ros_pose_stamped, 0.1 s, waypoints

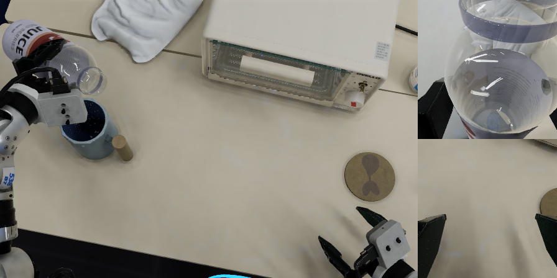R 229 -162 57, 59 68 -43, 71 -69 -11, 82. L 376 312 190, 87 -25 -43, -48 -18 -86, 72. Camera 88 37 920, 28 5 -96, 18 -98 0
right_pose: {position: {x: 0.2293, y: -0.1615, z: 0.0571}, orientation: {x: -0.791, y: -0.302, z: -0.469, w: 0.252}}
right_gripper: {position: 0.0818}
left_pose: {position: {x: 0.3760, y: 0.3119, z: 0.1900}, orientation: {x: -0.606, y: 0.590, z: -0.471, w: 0.250}}
left_gripper: {position: 0.0718}

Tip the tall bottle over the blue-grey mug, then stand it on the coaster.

right_pose: {position: {x: 0.2284, y: -0.1622, z: 0.0578}, orientation: {x: -0.791, y: -0.303, z: -0.469, w: 0.253}}
left_pose: {position: {x: 0.3869, y: 0.2529, z: 0.1900}, orientation: {x: -0.658, y: 0.534, z: -0.529, w: 0.039}}
left_gripper: {position: 0.0553}
